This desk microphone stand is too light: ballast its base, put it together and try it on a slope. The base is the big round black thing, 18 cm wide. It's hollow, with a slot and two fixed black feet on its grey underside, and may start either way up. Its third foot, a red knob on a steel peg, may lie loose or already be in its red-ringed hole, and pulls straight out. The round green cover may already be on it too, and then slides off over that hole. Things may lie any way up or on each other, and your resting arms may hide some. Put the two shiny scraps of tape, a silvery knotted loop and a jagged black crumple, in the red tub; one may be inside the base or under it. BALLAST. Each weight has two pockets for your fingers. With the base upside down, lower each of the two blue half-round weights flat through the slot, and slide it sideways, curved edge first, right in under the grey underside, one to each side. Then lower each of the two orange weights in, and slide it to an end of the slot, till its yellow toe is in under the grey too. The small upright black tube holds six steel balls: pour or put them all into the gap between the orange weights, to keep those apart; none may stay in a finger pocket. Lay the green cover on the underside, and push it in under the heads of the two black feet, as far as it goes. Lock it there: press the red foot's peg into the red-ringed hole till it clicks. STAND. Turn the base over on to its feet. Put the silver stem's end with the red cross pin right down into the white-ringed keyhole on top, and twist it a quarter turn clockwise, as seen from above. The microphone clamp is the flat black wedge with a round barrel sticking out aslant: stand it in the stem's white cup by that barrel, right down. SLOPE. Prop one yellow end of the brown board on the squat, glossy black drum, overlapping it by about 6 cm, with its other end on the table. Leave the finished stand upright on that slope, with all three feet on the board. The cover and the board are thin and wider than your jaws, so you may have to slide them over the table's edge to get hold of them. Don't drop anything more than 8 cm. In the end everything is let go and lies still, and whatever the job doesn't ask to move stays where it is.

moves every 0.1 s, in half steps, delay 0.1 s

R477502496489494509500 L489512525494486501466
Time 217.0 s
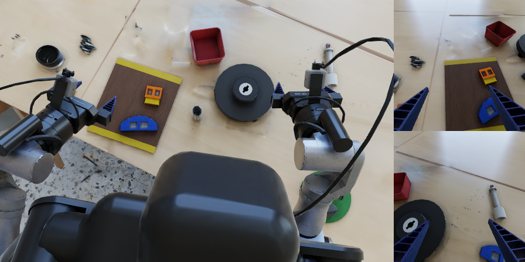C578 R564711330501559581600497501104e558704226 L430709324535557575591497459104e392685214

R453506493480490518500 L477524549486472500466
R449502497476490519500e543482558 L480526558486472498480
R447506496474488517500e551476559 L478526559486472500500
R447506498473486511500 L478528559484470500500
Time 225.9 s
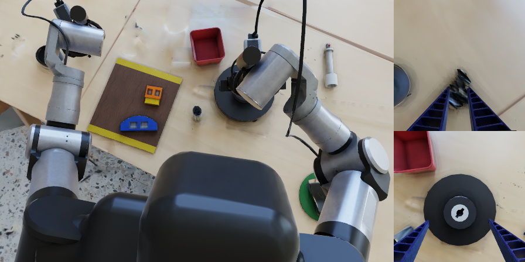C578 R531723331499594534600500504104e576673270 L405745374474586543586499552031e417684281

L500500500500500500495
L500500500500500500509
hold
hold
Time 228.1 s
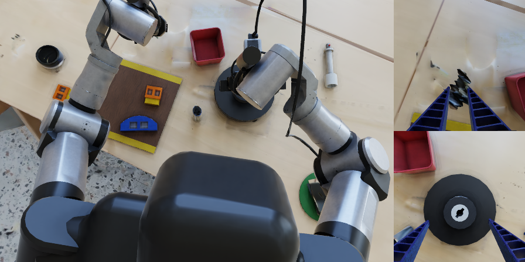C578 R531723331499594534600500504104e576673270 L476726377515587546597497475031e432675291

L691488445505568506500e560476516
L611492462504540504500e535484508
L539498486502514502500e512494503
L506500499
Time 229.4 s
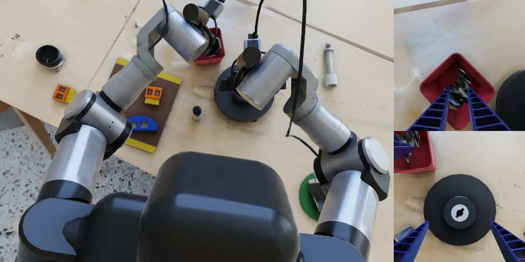C578 R531723331499594534600500504104e576673270 L504731369528586542583500444031e442674293

L496522498
L496520500
L498516500e492496503
L498514498e492494503
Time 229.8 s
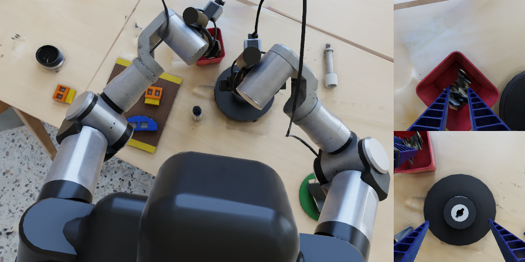C578 R531723331499594534600500504104e576673270 L504735369528587541583499444031e442674293

L494508503
L498510502
L498512500
L498508500
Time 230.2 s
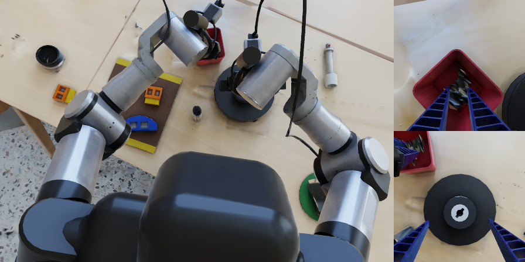C578 R531723331499594534600500504104e576673270 L503737369528587541583500445031e442674293

L498504500500500500515
L498502500500500500515
L500502500500500500508
hold
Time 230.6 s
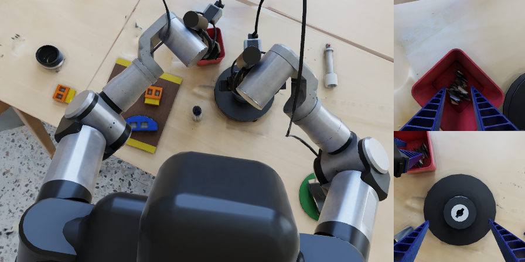C578 R531723331499594534600500504104e576674270 L503737369528587541583500444045e442674293

hold
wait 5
R500516502 L498470498
R502534504500502500500 L496440498
R504546500 L500420504
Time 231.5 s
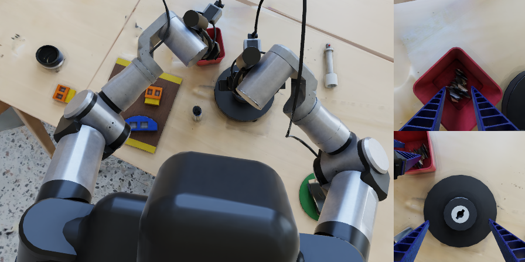C578 R531726332499594535600500503104e576674270 L502733369527587541583500445045e441673293

R504530500e514488500 L502448504
R502534502e514486502 L481464494
R507544507 L458464484
R504534500498502498460 L449462479506504503500
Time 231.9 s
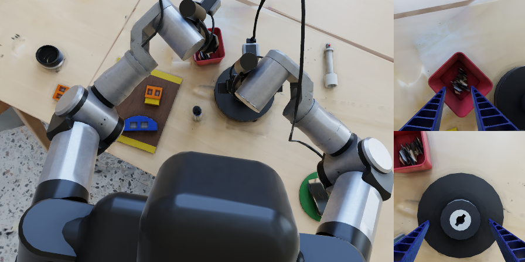C578 R531734333499594535600500503104e577674269 L498723368527587541583500445045e435671294

R502512498498502500460 L453466473513510507500
R500500502500500500460 L466480469521516510512
R500500502500500500460 L481488470528520513512
R500500502500500500460e509486505 L488496465526522513506
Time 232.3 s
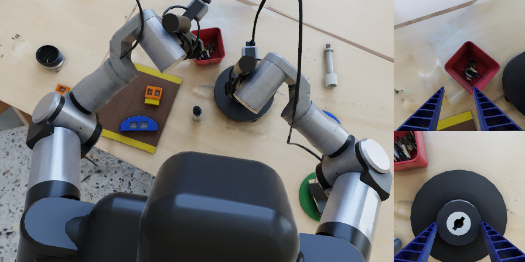C578 R531736332499594534600500503073e577674269 L491718362526582551577515437056e424674291

R500500500500500500460e511484505 L491492469526522513500
L489494469528522515500
L490494467528524513500
L490496465526524513500
